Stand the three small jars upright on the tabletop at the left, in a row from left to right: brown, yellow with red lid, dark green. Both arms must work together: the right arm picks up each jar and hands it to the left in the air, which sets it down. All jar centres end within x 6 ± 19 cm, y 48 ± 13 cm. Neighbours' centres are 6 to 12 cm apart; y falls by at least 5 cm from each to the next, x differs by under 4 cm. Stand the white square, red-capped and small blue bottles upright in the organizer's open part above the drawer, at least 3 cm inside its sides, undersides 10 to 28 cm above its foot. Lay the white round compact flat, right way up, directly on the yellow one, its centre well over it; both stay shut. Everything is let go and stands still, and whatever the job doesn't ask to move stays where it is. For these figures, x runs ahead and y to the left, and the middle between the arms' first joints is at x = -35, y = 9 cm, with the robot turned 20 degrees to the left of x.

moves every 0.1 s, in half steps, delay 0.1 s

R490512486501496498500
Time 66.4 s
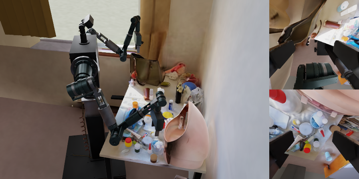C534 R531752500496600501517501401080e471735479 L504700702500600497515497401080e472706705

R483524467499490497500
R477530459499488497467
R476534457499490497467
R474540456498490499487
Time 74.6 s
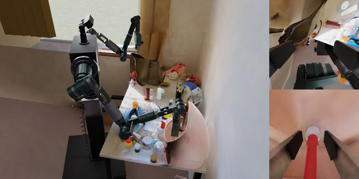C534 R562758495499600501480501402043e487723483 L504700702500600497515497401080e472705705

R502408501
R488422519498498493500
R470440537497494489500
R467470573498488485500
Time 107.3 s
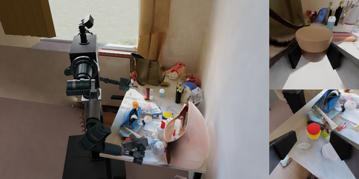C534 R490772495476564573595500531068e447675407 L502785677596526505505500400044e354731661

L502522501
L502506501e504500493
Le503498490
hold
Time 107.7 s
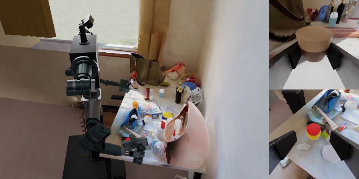C534 R490772495476564573595500531068e447676407 L503787677596526505505500400044e355732662

hold
hold
hold
L500502500
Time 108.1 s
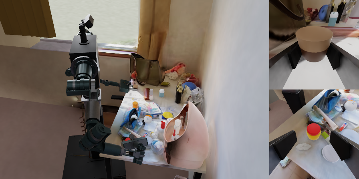C534 R490772495476564573595500531068e447676407 L502788677596527505505500400044e355732661

L500504500
L500504500
L500504500
L500504500
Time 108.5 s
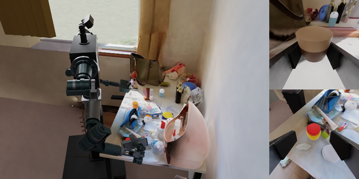C534 R490772495476564573595500531068e447676407 L503788676596526505505500400044e355732661

L500506500
L500506500
hold
L500500500
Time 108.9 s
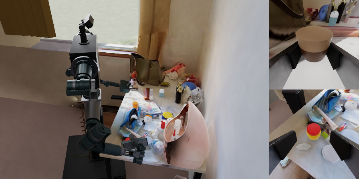C534 R490772495476564573595500531068e447676407 L503788677596526505505500400044e356732662

hold
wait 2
R494516519 L500500500500500500514
R488534538 L500500500500500500512
R486534544
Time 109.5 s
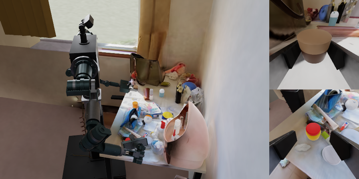C534 R489775498476565573595500531068e447679408 L503788677596526505505500400057e355732662

R487530540
R490524532 L471492499
R492520527 L442484497
R496510513502500501495 L439488495
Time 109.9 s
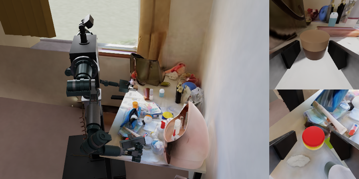C534 R487781505476564573595500531068e446686410 L497787677596526505505500400057e352730662

R499502504502500501495 L449490497
R502500501500500500492 L471496497
R500500500500500500492 L492500500
R500500500500500500492
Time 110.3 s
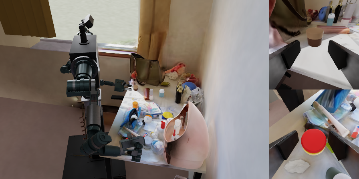C534 R486781506476564573595500531058e446688410 L490786676596527505505500400057e345725663

R500500500500500500492
R500500500500500500492
R500500500500500500492
R500500500500500500492
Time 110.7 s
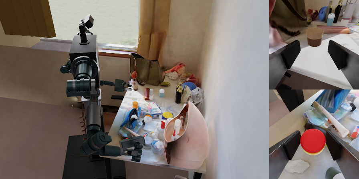C534 R486781506476564573595500531049e446688410 L490786676596527505505500400057e345725663

R500500500500500500495
R500474500500500500495 L495486475500508500500
R502448501500500500506 L490472451500516500500
R514432521 L492460418500528500500
